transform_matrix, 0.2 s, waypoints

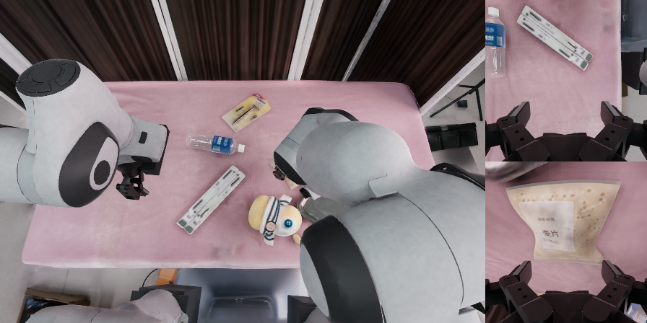R 505 -124 51, 53 20 -83, -58 79 -18, 85. L 330 238 314, 2 0 -100, -100 3 -2, 85. Camera 131 -4 873, 40 4 -92, 8 -100 -1
right matrix: -0.619 -0.584 0.526 0.505 -0.576 0.792 0.201 -0.124 -0.534 -0.178 -0.827 0.051; gripper: 0.085
left matrix: -0.027 -1.000 0.016 0.330 -1.000 0.027 -0.004 0.238 0.004 -0.016 -1.000 0.314; gripper: 0.085

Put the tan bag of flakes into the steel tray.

right matrix: -0.624 -0.580 0.524 0.506 -0.573 0.795 0.199 -0.124 -0.532 -0.176 -0.828 0.045
